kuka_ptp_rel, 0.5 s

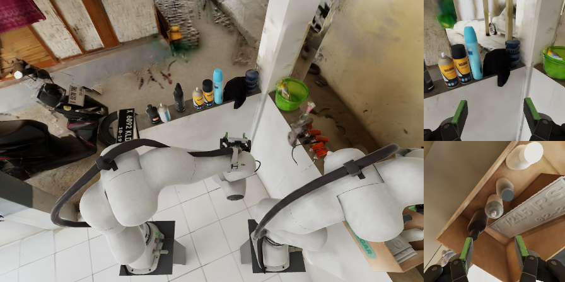R joints -28 1 -53 -120 2 122 37, 87 -850 249, 2 -3 -100, -88 47 -3, 63. L joints -59 9 -4 -135 109 118 -143, 433 -145 236, 97 -8 -21, -8 -100 -1, 80. Camera -138 -30 1186, 49 0 -87, -2 -100 -1

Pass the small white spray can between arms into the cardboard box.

R: PTP_REL {A1 0.26, A2 0.06, A3 -0.24, A4 -0.20, A5 0.07, A6 0.19, A7 -0.02}
R: GRIP(61.9)
L: GRIP(79.7)
